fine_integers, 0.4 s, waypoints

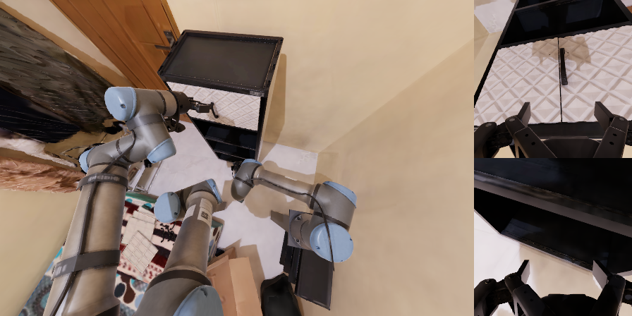R 434 160 267, 61 18 -77, 27 -96 -2, 88. L 439 245 1152, 66 -22 -72, 31 95 -1, 88. Camera 71 -20 1598, 31 15 -94, 18 -98 -10
43381,16048,26715,-28361,-3862,-10075,8760,43877,24468,115224,3653,23524,-1542,8760

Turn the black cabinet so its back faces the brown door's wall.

done
